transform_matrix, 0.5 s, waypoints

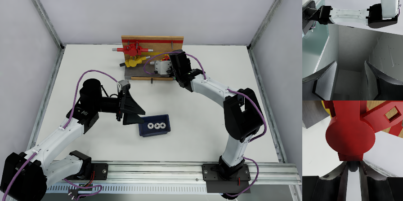R 476 -138 170, 84 2 -54, 54 1 84, 17. L 142 52 275, -4 -100 -8, 14 -9 99, 54. Camera -174 16 938, 50 0 -87, 1 -100 0
right matrix: -0.020 0.542 0.840 0.476 1.000 0.013 0.015 -0.138 -0.003 0.841 -0.542 0.170; gripper: 0.017
left matrix: 0.989 0.138 -0.045 0.142 -0.033 -0.090 -0.995 0.052 -0.141 0.986 -0.084 0.275; gripper: 0.054

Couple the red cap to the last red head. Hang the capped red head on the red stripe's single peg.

right matrix: 0.013 0.562 0.827 0.496 0.999 -0.032 0.006 -0.161 0.030 0.827 -0.562 0.191; gripper: 0.000
left matrix: 0.990 0.137 -0.044 0.142 -0.032 -0.089 -0.995 0.052 -0.140 0.987 -0.084 0.275
